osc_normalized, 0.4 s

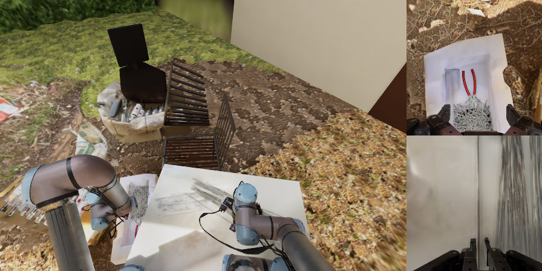R 242 -149 20, 1 0 -100, 81 -58 1, 15. L 405 524 -245, 3 -13 -99, 7 99 -12, 88. Camera -106 20 974, 71 -2 -71, -4 -100 -1

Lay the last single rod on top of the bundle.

[-0.002, -0.001, -0.002, 0.000, 0.000, 0.000, 0.65, 0.000, 0.000, 0.000, 0.000, 0.000, 0.000, -1.00]
